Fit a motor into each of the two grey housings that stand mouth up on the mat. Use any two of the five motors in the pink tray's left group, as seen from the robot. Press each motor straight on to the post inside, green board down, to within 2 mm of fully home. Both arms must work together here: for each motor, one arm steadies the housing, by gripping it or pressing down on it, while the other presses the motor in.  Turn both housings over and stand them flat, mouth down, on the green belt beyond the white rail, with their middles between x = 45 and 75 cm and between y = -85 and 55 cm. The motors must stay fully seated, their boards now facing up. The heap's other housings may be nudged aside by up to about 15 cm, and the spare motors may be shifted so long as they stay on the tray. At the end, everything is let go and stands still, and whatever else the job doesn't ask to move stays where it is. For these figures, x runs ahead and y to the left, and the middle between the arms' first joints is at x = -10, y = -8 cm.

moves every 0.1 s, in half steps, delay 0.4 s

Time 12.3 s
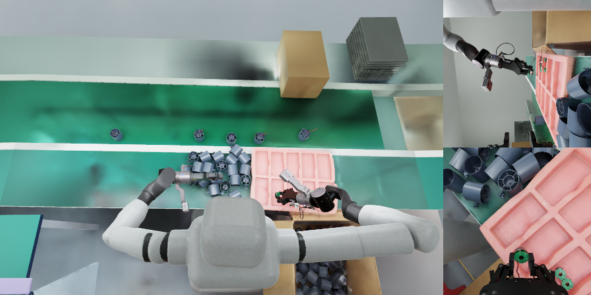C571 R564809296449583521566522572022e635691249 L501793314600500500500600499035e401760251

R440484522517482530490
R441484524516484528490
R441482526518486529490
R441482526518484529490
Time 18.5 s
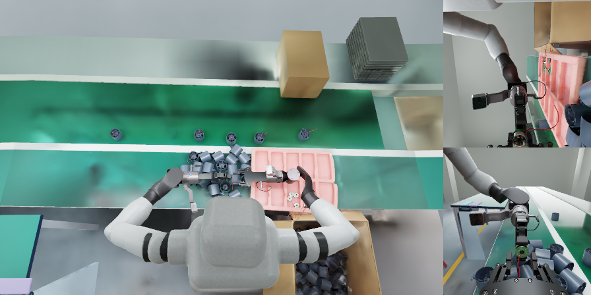C571 R516793314400501499499500600031e616759252 L511792313600503498497600501022e402759257

R518506502502496492500 L493510500520520527490
R516510502502494492500e512482518 L494508499522520526490
R512514504502494492500e509484521 L493508497522520526490
R508518505503496491500 L496508498519520526490e496466545
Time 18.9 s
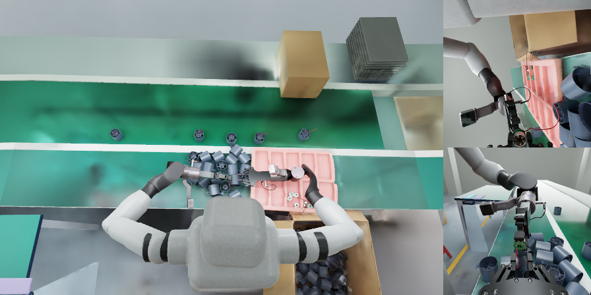C571 R520794314400507496496500600016e618756253 L510794313596522486480597517022e401756263

R502518503503496491500 L496508498519522526490e497462550
R499520503501494490500 L493508500522522526490
R496518505500494493500 L493508500521520525490
R496518505502496492500 L498506497519520526490
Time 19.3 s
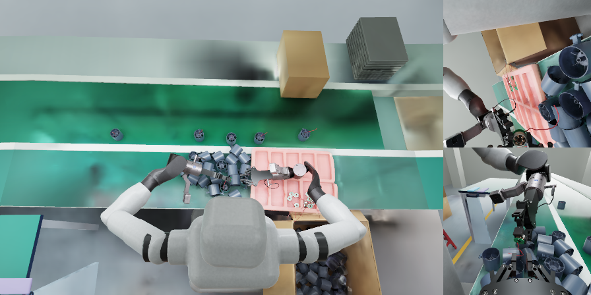C571 R522797314401513492492498600016e620754256 L509797312588543477466588534022e400752270

R495520503502496492500e501492521 L498508497519520526490e507462548
R495518503502496492500e501492523 L501504497520522523490e508454552
R498518504502494492500 L491508501522522526490
R499518506502496492500 L494508499522520526490
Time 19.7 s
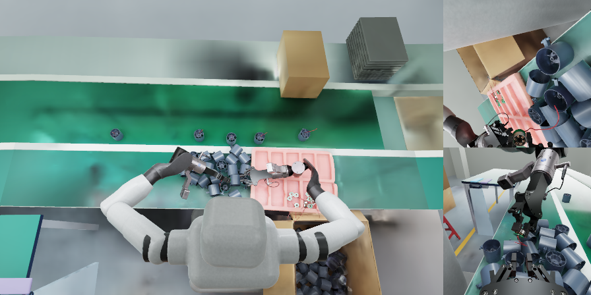C571 R522802315403520488488499599016e619754259 L507800311573563473456573552022e401746278

R495518503502496492500 L496508498519520526490
R492518503502494492500 L498506494518522524490e523454550
R492516503500494493500 L494506499521522525490e525444553
R491516501500496493500e497494521 L494508502522522526490
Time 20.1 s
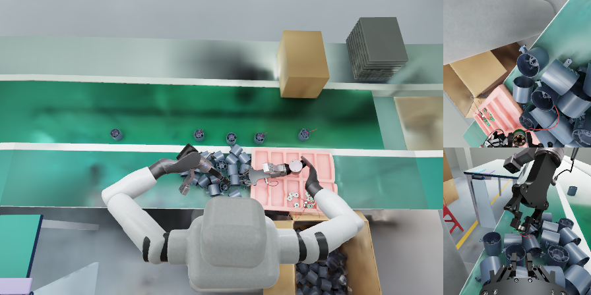C571 R521806315405527485484498599016e618754262 L506802311554580475453554570022e405739288

R490516499502496492500e499492520 L496508500520520527490
R489514498502494492500 L495508496520522527490e542448549
R486512500502494492500 L493508500520522527490e547442546
R490506499501498494500 L497502502513512516490
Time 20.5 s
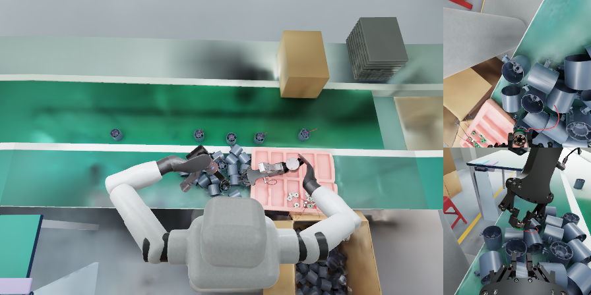C571 R520809315407531482481499598016e616754264 L506804311537590479455537581022e410732296

R491504501502498496500 L497502502510512512490
R491508497501496494500 L493506500514514517490
R489506498500496496500 L498506497513514516490e547440532
R489506498501496494500e499492517 L497506499513514516490e551430531
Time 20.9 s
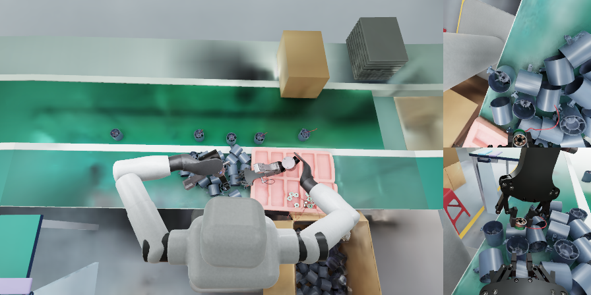C571 R518812314409537479478499597016e616754267 L505805310520597487462520590022e418724304

R489508498501496494500e499490517 L490504507516514521490
R492506498501496494500 L494504502515514519490
R494502502 L498502501507508510490e534466512
R496498500 Le515476505
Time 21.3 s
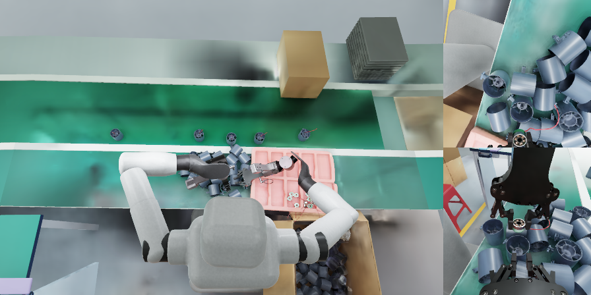C571 R516814314411540477475500597016e615754269 L504807310508599494468508594022e425716309

L495498508
L496500505
L498500504
hold
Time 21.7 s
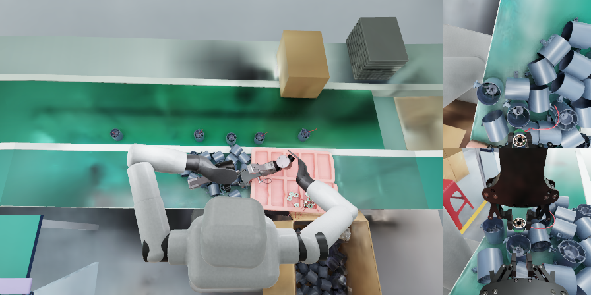C571 R515815314413543476474500596016e614753271 L504807309500600499474501596022e432710312

hold
R491508494 L502528499
R484516489 L504552495
R482514488 L503548486e526504507
R485514491 L502540489e529486508
R488514496 L499532503
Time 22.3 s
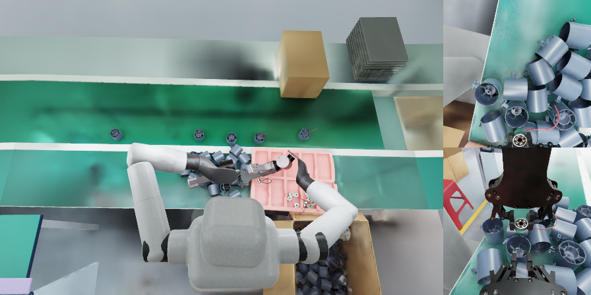C571 R514815314413543477474500597016e614753271 L504809311500600501474499596022e434709312

R490512495 L498530501
R493508497 L502520496
R495508496 L501516494e522484505
R493510497 L502516496e525478505
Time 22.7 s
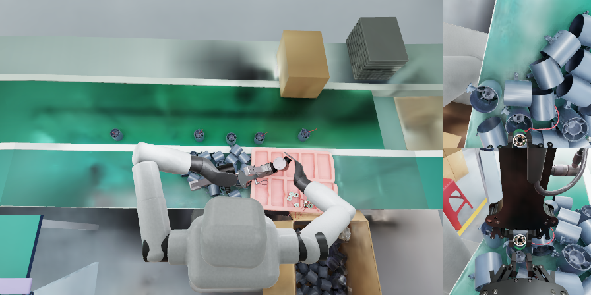C571 R511818312413543476474500596016e613755271 L504817310500600500473500596022e437711313

R495510496 L497514502
R496510498 L498510501
R499510498 L502508499
R499508498 L503508498
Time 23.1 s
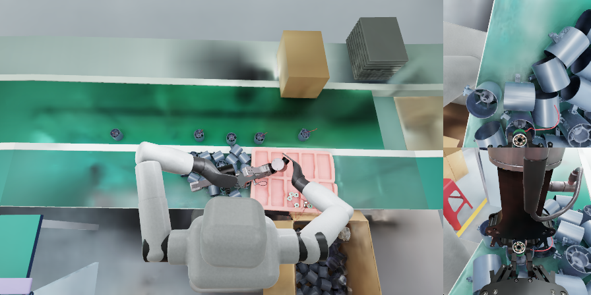C571 R509819311413543476474500596016e611756271 L505821309500600499473501596022e439711313

R500508500 L502506499
R500508500 L501506497e508492502
R500508500 L501506497e510492501
R501506497 L500504500
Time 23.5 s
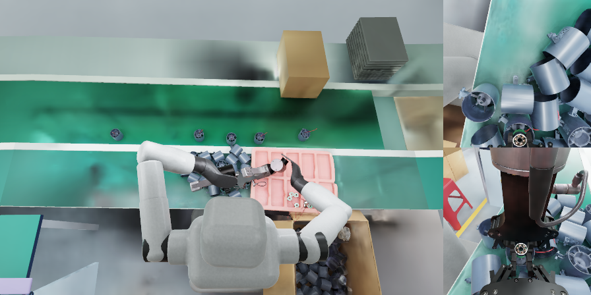C571 R509821311413543476474500596016e611757271 L504823309500600500473500596022e441710314

R501506497 L501506502
R501506497 L502504499
R501506497 L502502496
R502506496 L502502496
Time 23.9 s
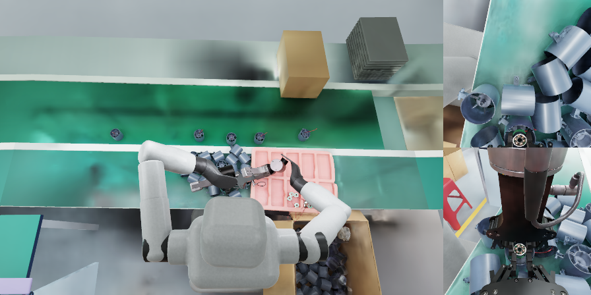C571 R509822311413542476474500596015e610757272 L504824309500600500473500596022e442710314

R503506498
R503506498
R502506499
R502504499
R502504499
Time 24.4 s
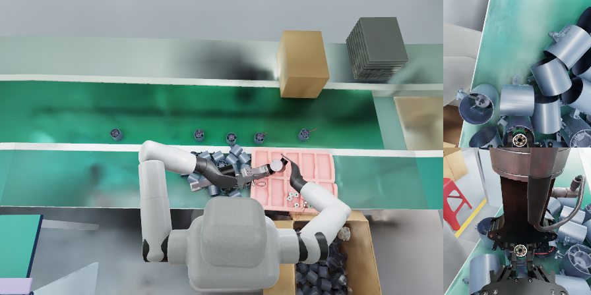C571 R508822311412542476474499596015e610757272 L504825309500600500473500596022e442710314

R503506498
R503506498
R502504499
R502504499
R503506498
R503506498
R502504499 L500504500
R502504499 L500504500
R503506498 L500504500
R503506498 L501504502
R502504499
R502504499
R503506498 L499502503
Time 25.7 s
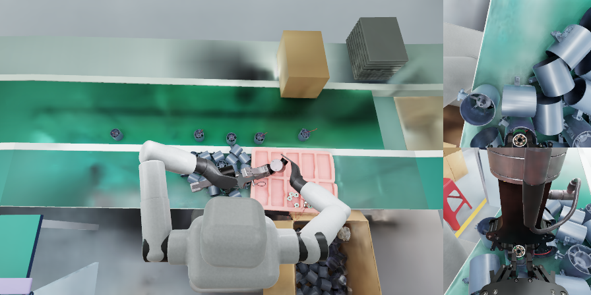C571 R508822311412542476473499596015e610757272 L504825309500600499473501596022e443711314

R502506496
R502504499
R502504499 L500502500
R502506496
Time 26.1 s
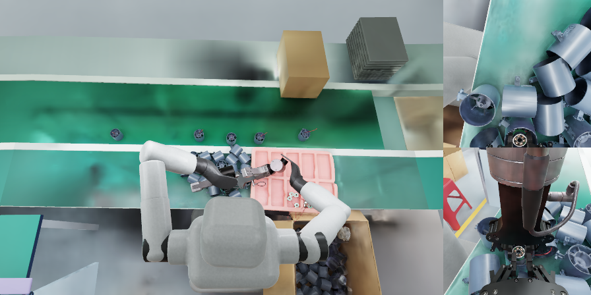C571 R508822311412542476473499596015e610757272 L504826309500600499473501596022e443711314

R503506498 L500504500
R502504499 L500504500
R502504499
R503506498
R503506498
R502504499
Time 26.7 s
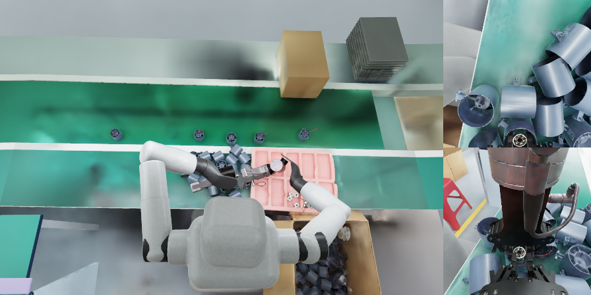C571 R508822311412542476473499596015e610757272 L504826309500600499473500596023e443712314

R502504499
R503506498
R503506498
R502504499
R502504499
R503506498
R503506498
R502504499
R502504499
R503506498 L500506500
R503506498 L500510500
R502504499 L500512500
R502504499 L500512500
R503506498 L500510500
R503506498 L500506500
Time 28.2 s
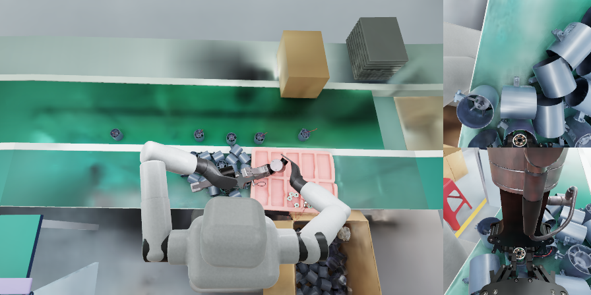C571 R508822311412542476473499596015e610757272 L504827309500600500474500596023e443712314

R502504499 L500504500e493512497
R502504499 L500504500e493512497
R503506498 L500504500
R503506498 L500504500
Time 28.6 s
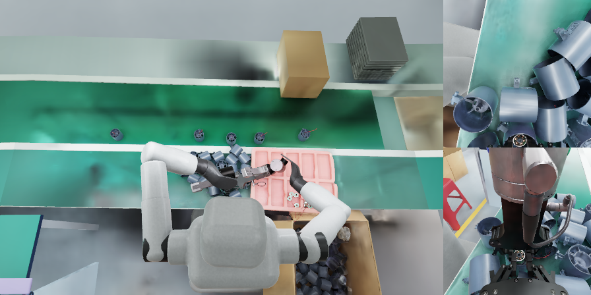C571 R508822311412542476473499596015e610757272 L504829309500600499474501597022e443714314

R502504499 L500504500
R502504499 L500504500
R502504499 L500504500
R502504499 L500504500
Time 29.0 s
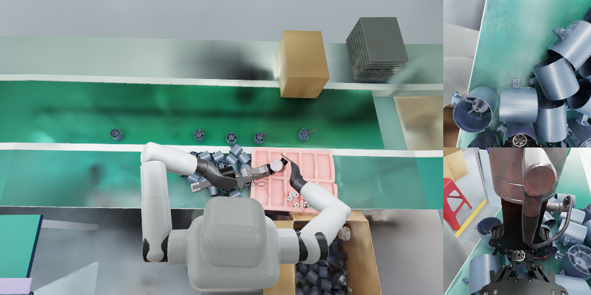C571 R508822311412542476473499596015e611757271 L504829309500600499474501597022e443714314

R502504499 L500504500
R502504499 L500504500
R502504499 L500504500
R502504499 L500504500
R502504499 L500504500
R512492500 L500500500
R521480503 L500498500
R544464512 L500480500
R559454521499502503500 L500460500
R551462524488510508540 L502438503498496494490
R532470520476518511540 L502428503498494489490
R524478518472520511540 L500438504494488480490
R524478518472520511525 L502450503489482472490e424474478
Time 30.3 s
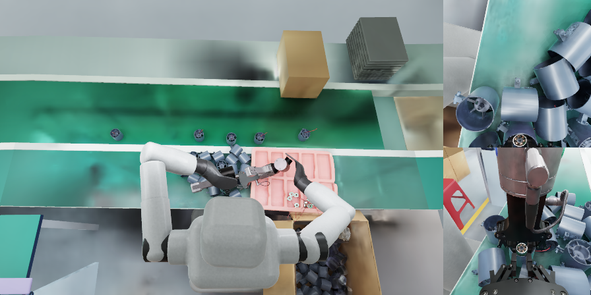C571 R517817312413542476474502596015e614754270 L504826309500600499474501596023e441712313

R520478520472520511513 L499458506487478468490e417484471
R519476521472518511500 L497458507488480470490
R516476525473518513500e508490502 L497460507488478470490
R513474527473520513500e508490502 L499458510488478470490
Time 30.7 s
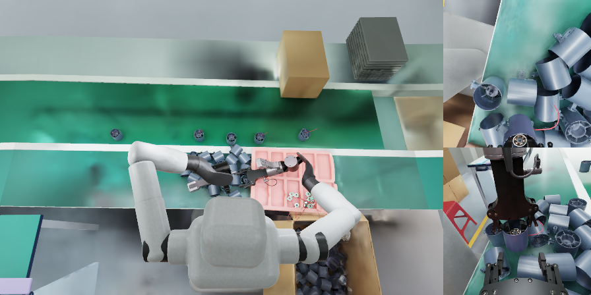C571 R522812316407531480486519597066e617752268 L505814308514599494466511594023e430706311

R514476525472518509500 L497458514487478468490
R512474526472520511500 L496460517487480468490
R509472528473520513500 L494464520488480470490
R505474526472520511500 L494466523488478470490
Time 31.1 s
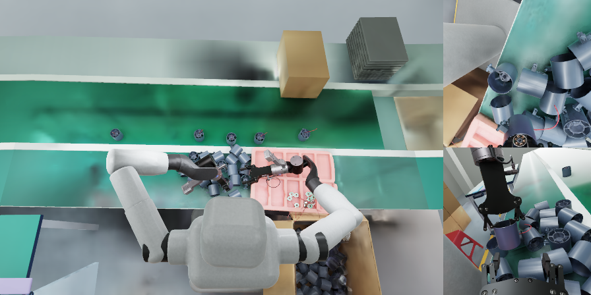C571 R525807320402518488496539592069e618752267 L505806309536592488457528586023e415705304

R502472525472520511500 L492468529488478470490
R498470523473518513500 L491472530488478470490
R493470522473518513500 L488476534488478470490
R490468521473520513500 L487478535486478471490
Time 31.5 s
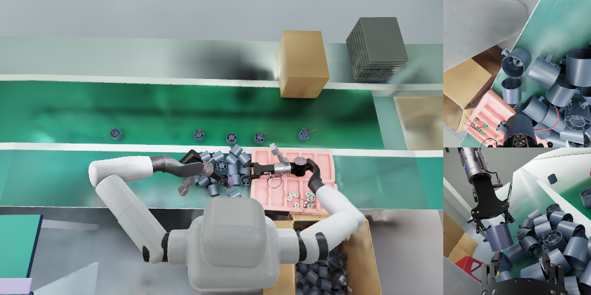C571 R527802325400510500505559581069e619751265 L505799312558580486455547576023e403707295

R485470517473518513500 L489480538486478471490
R482472516472518511500 L489482538488478470490
R478472514472518511500 L486486538488478470490
R476472511473518513500 L486488538486478471490
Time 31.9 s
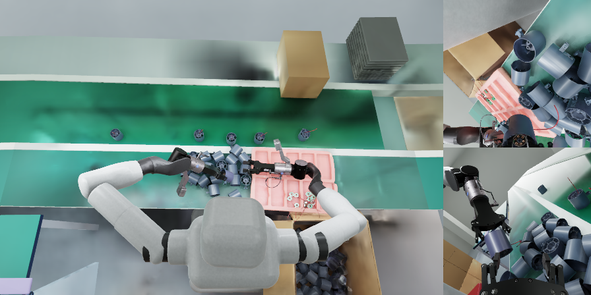C571 R526797330401502513510575565069e620751262 L504793318576563488457564564023e397711288

R473474510473518513500 L487488539486478471490
R473474510473518513500 L487486539485478469490e496534486
R475472509473518513500 L486488538486478471490e497536488
R475474509471518514500 L486488538488478470490
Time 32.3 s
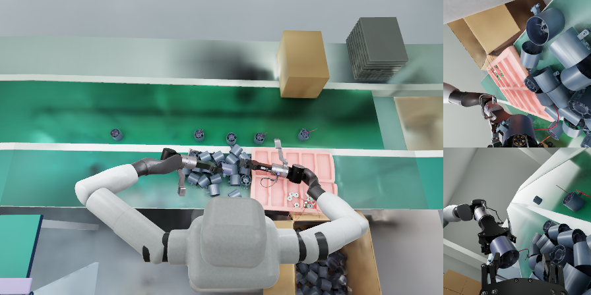C571 R521793333404499526511588545069e621752258 L502789325590544496464578551023e394715285

R484482505484512508500 L491494523494488483490
R486482504488510508500 L491496520493490485490
R485480510484512508500 L495486522491488479490
R483480506484512508500 L494492523491488482490
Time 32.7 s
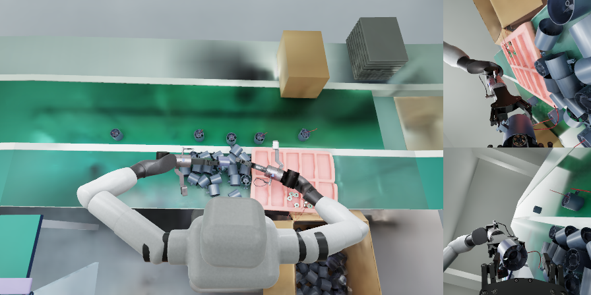C571 R516789336408498540508597523069e621752255 L500786332597522507477590538023e393721283

R489484505492506505500 L497496514496494491490
R492486505492506505500 L499494513497494492490
R494486509490508507500 L497492514495492489490
R489484505490508507500 L495492515494492487490
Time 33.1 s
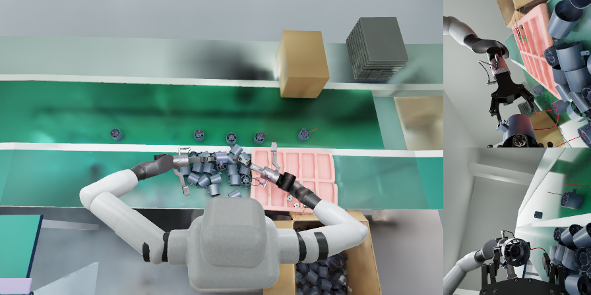C571 R514787337412499547505599512069e621753253 L498785336598512513485594531023e394724282

R490486507490508507500 L496492517494492487490
R490484507490508507500 L496492517495492489490
R494488506493506504500 L498494511497494492490
R497490502 L499496506
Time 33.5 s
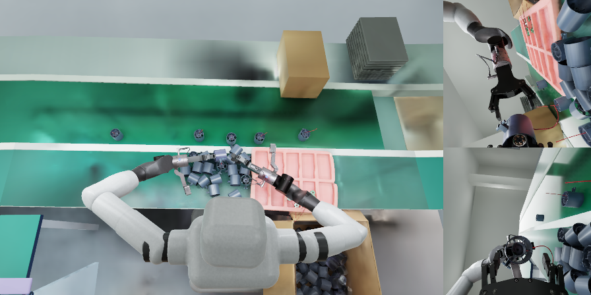C571 R512786337414500551503600505069e621754252 L497784338598505517490596527023e395727283

R499492503 L502496503
R500492504 L502496503
R500492504 L500494504
R500494504 L499496503
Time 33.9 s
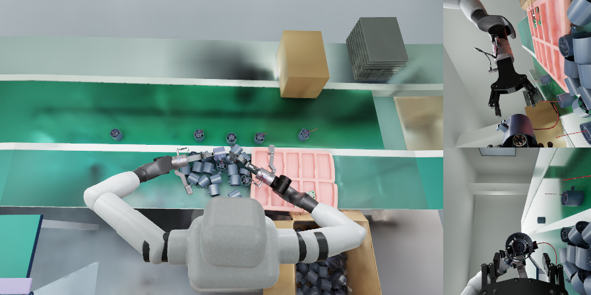C571 R511784338416501554500600499069e620755251 L497784340598501521494597525023e395728283

R499496503
R499496503
hold
hold
